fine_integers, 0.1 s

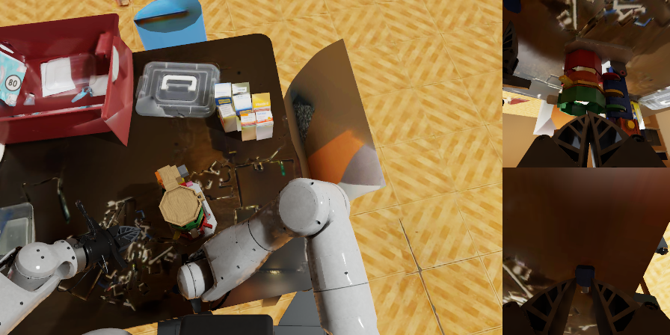R 185 166 52, 2 33 -94, -95 -29 -12, 17. L 298 261 215, 47 -54 -70, 76 66 1, 3. Camera 69 -40 1194, 38 2 -92, 1 -100 -1
18540,16623,5160,-23024,16705,2617,1657,29757,26073,21494,9938,21712,-4085,321

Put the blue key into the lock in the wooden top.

18414,17022,3973,-23032,16714,2625,3782,29743,26056,21482,9930,21722,-4065,388
